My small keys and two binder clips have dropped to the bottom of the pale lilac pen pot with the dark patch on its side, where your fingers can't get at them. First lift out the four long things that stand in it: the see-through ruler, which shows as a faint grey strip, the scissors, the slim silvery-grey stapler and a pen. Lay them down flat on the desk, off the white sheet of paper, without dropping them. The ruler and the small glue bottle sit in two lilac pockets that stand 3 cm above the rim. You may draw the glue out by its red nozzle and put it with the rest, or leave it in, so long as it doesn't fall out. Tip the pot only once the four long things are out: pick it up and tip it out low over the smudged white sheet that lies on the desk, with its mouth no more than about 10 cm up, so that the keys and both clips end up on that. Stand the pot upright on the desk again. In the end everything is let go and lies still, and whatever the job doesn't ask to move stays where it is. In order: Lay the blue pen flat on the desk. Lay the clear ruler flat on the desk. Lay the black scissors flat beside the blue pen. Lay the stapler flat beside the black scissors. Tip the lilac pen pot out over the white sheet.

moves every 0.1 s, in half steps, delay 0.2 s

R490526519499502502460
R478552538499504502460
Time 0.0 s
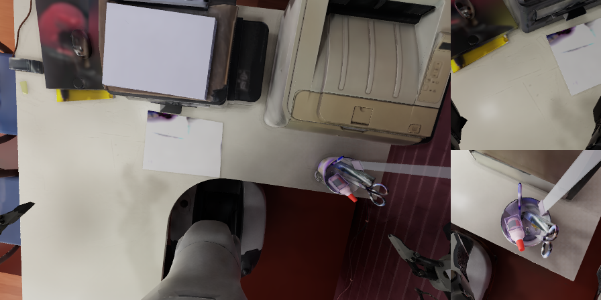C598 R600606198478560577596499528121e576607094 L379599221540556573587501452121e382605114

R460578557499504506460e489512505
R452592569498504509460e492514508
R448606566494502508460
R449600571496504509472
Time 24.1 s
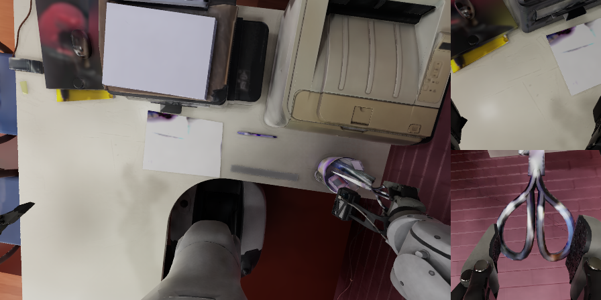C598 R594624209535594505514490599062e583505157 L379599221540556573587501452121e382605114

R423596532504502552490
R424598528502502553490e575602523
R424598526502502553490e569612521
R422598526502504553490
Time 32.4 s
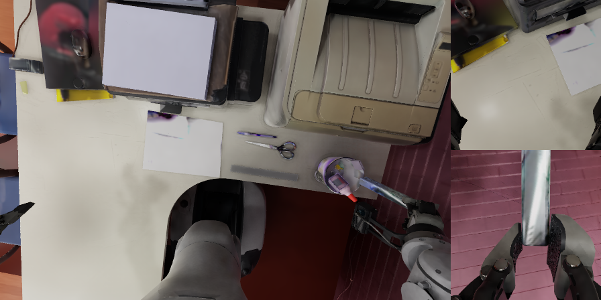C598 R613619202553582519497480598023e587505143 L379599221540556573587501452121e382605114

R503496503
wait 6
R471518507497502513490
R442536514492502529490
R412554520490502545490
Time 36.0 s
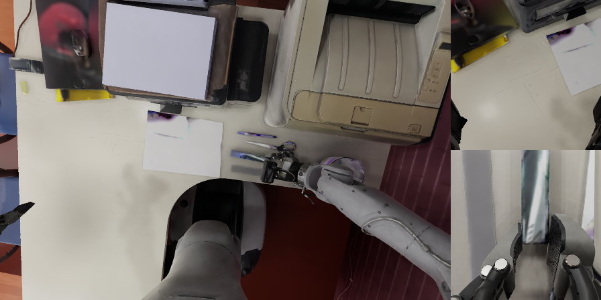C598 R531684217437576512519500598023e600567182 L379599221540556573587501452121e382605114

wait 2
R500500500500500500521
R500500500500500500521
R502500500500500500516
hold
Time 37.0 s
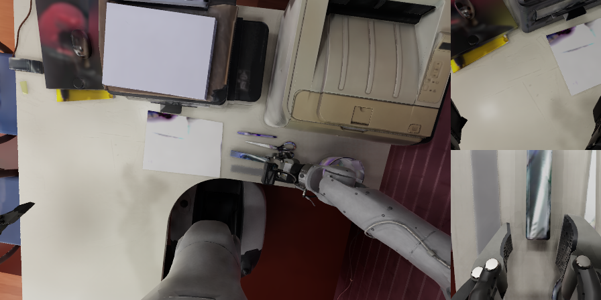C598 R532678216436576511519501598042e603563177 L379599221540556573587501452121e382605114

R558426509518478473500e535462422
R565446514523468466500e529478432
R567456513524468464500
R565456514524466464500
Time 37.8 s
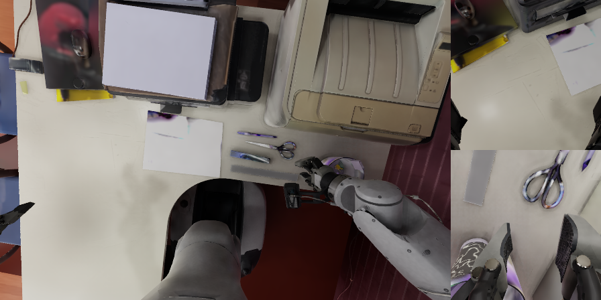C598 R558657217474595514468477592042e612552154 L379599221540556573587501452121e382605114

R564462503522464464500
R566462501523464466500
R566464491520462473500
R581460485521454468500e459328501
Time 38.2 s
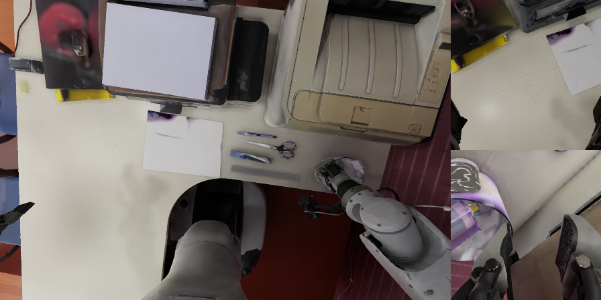C598 R573651217495597524439478576042e612549144 L379599221540556573587501452121e382605114

R615466455513448466500e432300506
R622482426500448473500
R615496412491454488500
R607504405487460497500
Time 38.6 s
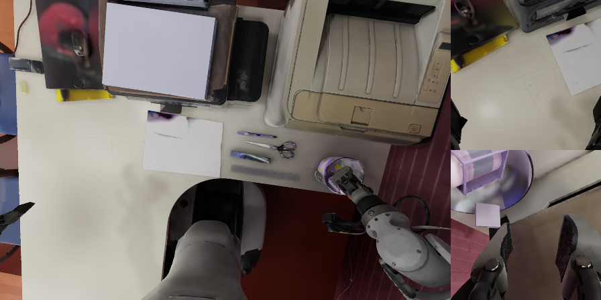C598 R587646211497594535412481544042e605527141 L379599221540556573587501452121e382605114

R590506419487470497500e467458524
R571506436489478498500e478474530
R541504464493488497500
R521502485
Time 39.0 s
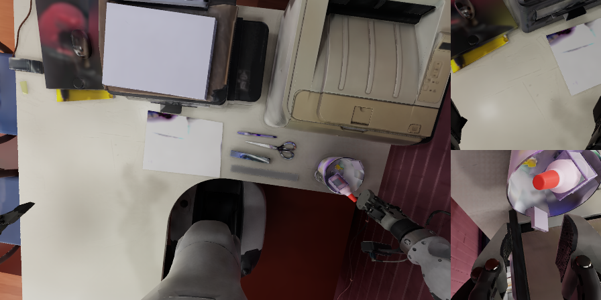C598 R603646195488596526404483520042e598516142 L379599221540556573587501452121e382605114

R505500497
R504500499
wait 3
R508510517516502496486
R513520536531504493486
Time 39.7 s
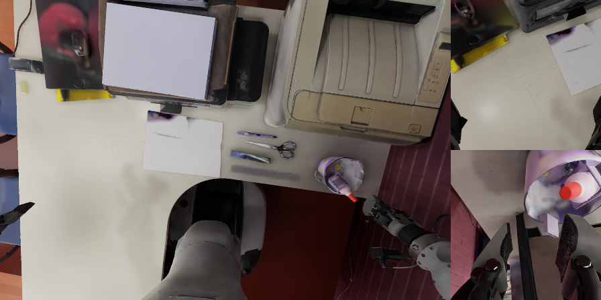C598 R605647193490596525403484520042e598516143 L379599221540556573587501452121e382605114

R506532544538508495491
R505536548542508494500
R500546537528504498500e538562512
R495554524513502501500e532560521
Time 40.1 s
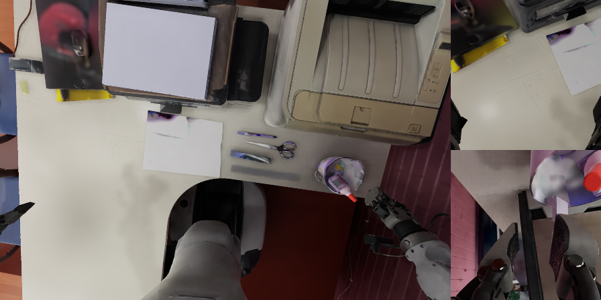C598 R609651203498586550403486520028e603523142 L379599221540556573587501452121e382605114

R498558517
R495560515
R495550514
R494542510e514542509
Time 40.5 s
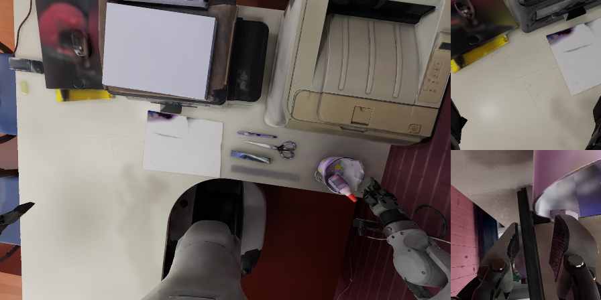C598 R609662207498583555403485519028e609535144 L379599221540556573587501452121e382605114

R497522507e507522511
R498508500
hold
hold
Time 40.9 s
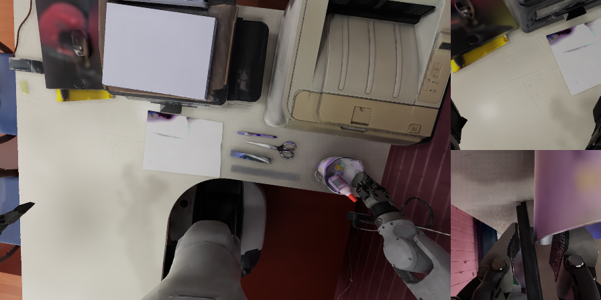C598 R609667208498583555403485520028e611541144 L379599221540556573587501452121e382605114

R498500500500502500471
R498500500500502500471
R499500502502500500485
R500500502502500500493
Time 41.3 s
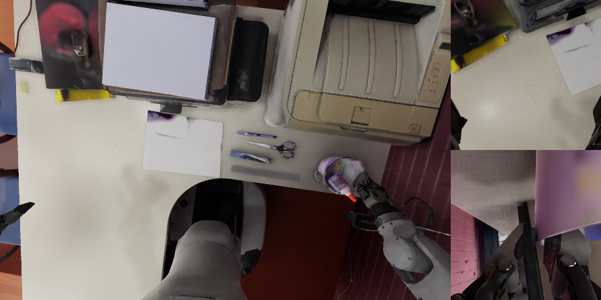C598 R609667208498584555403485520008e611541144 L379599221540556573587501452121e382605114

R500500500500500500493
R500500500500500500493
R500482500
R500464500
R503454503
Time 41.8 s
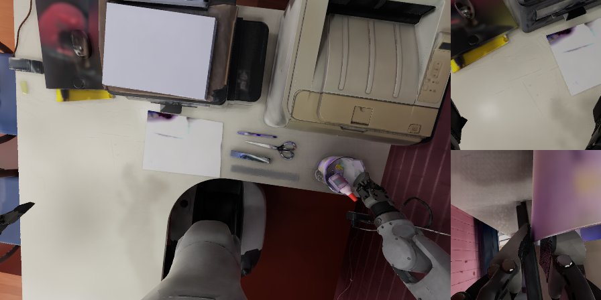C598 R608667208498584555403484520008e611539145 L379599221540556573587501452121e382605114

R503454503e475448524
R503472503e483466523
R500490500
hold
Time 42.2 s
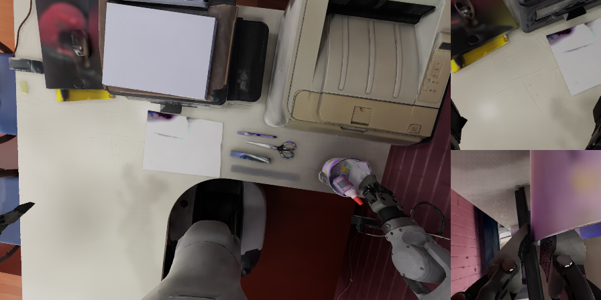C598 R609659208498583555403485520008e608532147 L379599221540556573587501452121e382605114

hold
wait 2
R467492508493502504493
R433488514485506508493
R394478523480508513493
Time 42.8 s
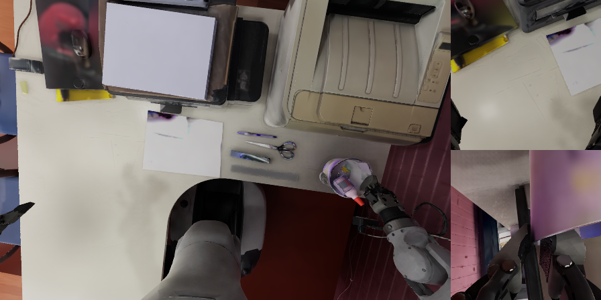C598 R607659208499585553404485522008e607530149 L379599221540556573587501452121e382605114

R377472527477508516493e475470543
R364468532475508518493e472472556
R368476523473506515493
R361478522475508516493
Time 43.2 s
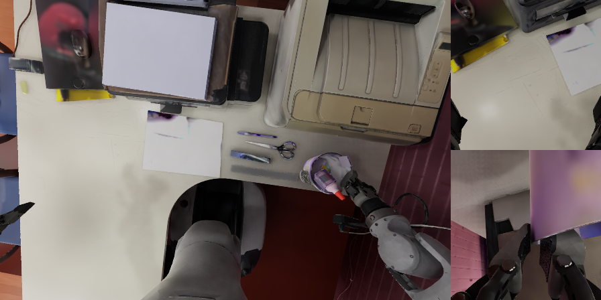C598 R585654213494592538408480534008e604527154 L379599221540556573587501452121e382605114

R361480522477512516493e487516558
R359486521479518515493e482524574
R362494518478520511493
R360500514480524513493
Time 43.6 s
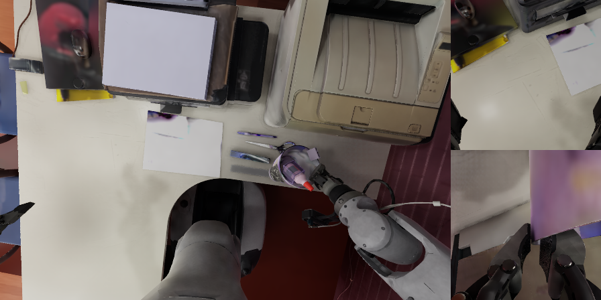C598 R557650217487597522416478549008e600529166 L379599221540556573587501452121e382605114

R362504514484528510493
R362512508485532506493
R362516506487536505493e430550596
R363522503488538503493e424560590
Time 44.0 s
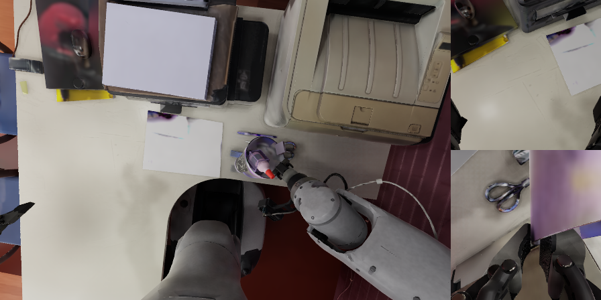C598 R530651220485598513433480571007e590536184 L379599221540556573587501452121e382605114

R360526500491542504493
R358526498489544505493
R360526498487546505493
R361522504486548511493e422588543
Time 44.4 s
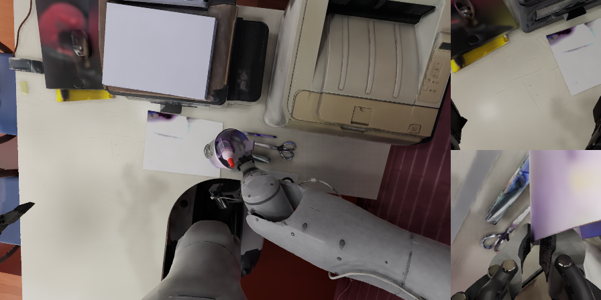C598 R503655221486599510461485591007e574547201 L379599221540556573587501452121e382605114

R363520503483550516493e437598529
R373518501479550525493
R381512501478546528493
R397506506477546532493
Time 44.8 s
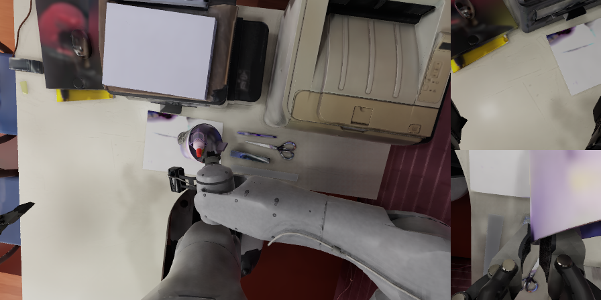C598 R476659222479598505499495600007e560562208 L379599221540556573587501452121e382605114

R403502508480544536493e496582491
R418502509480542538493e510586483
R425500505477542542493
R432498508477542542493
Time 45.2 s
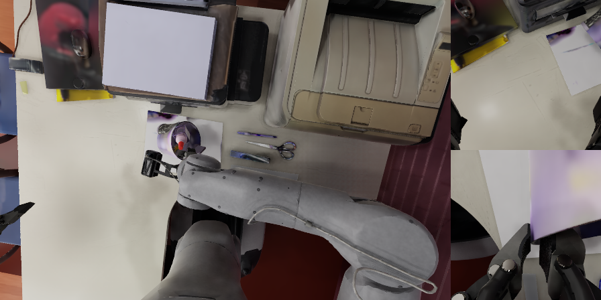C598 R456659223456590501530514595007e556576207 L379599221540556573587501452121e382605114

R432498510479540542493
R432498510479540542493
R434498507479540540493
R449498504483534543493
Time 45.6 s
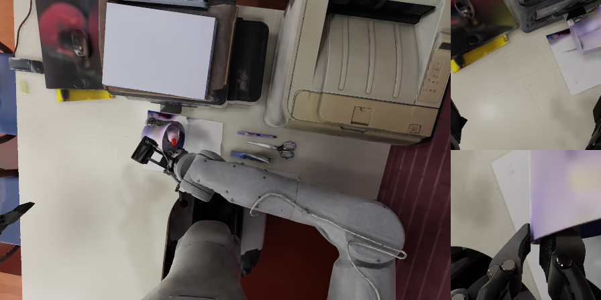C598 R441658225431573505548539578007e558591202 L379599221540556573587501452121e382605114

R461496499490528545493e513584442
R496500491502516545493e536572434
R521500483510506545493
R535504484513504538493
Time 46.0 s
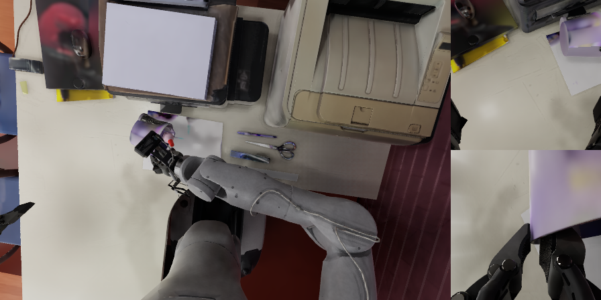C598 R432656225413547516545559567007e561605193 L379599221540556573587501452121e382605114

R536506486514502534493
R533508484514500534493
R532510488514502532493
R528514489513502528493
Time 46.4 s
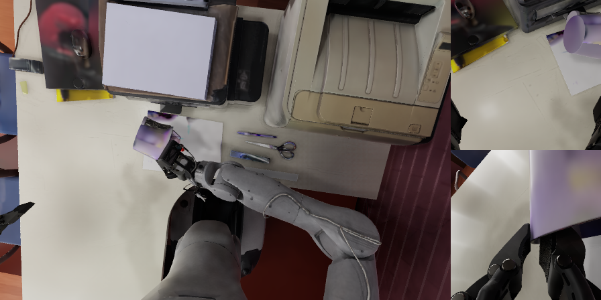C598 R438655222404519520528561574007e567612183 L379599221540556573587501452121e382605114

R524512488512500526493e494530464
R522512489512500524493e486530468
R519508492510502526493
R509506496506502515493
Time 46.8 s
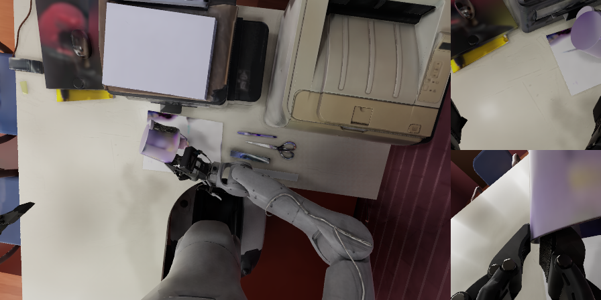C598 R444657219402497521516558580007e567617177 L379599221540556573587501452121e382605114

R500504500
R498496500
R500496500
R500496500
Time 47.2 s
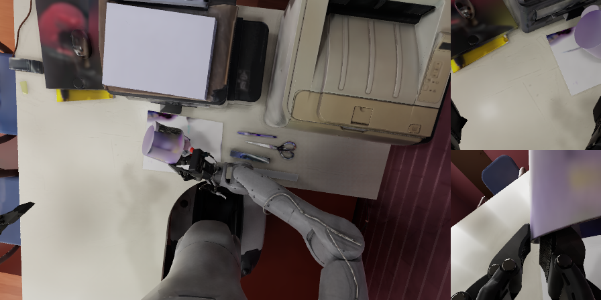C598 R445659219403491522513557581007e565619175 L379599221540556573587501452121e382605114

R500494500
R500496500
hold
hold
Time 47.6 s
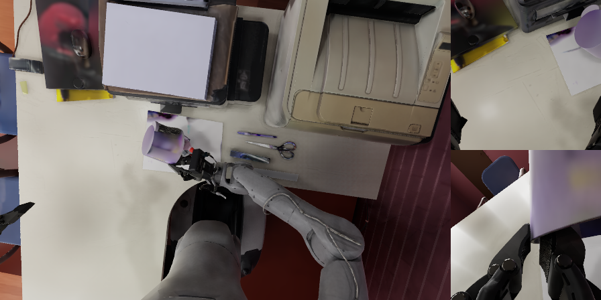C598 R445658219403491522513557581007e565619175 L379599221540556573587501452121e382605114

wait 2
R489498505492500485493
R480494511485500473493
R473482515484498467493
R467484518482498459493
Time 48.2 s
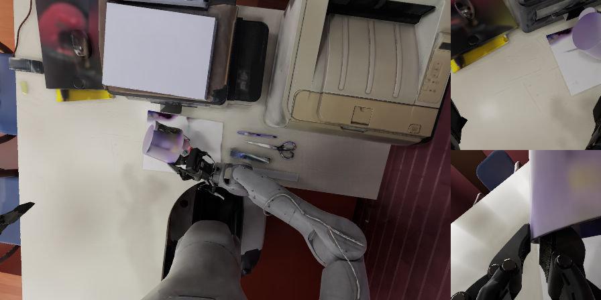C598 R443659220403503522519560578007e566617177 L379599221540556573587501452121e382605114

R469482516482498457493
R468480514482498459493e478480536
R478480509480494459493e470480538
R485478508476492460493
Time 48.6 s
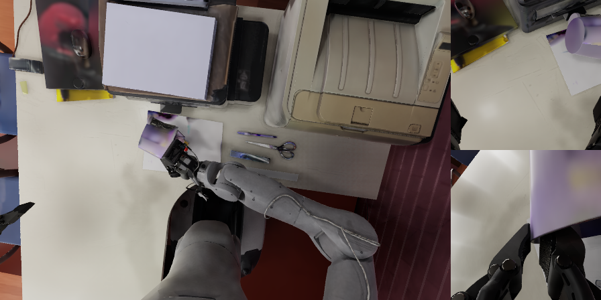C598 R438659223410538519540561568007e566612184 L379599221540556573587501452121e382605114

R485472487473478471493
R477468464468464485493
R535474467483474469493
R595474478501484451493
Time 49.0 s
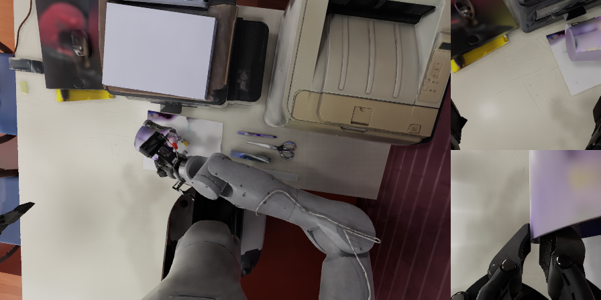C598 R435656218419558494543566561007e562605193 L379599221540556573587501452121e382605114

R625474481510488446493
R629476490514494447493e547442516
R632480492518496446493e542446511
R628478493519498448493
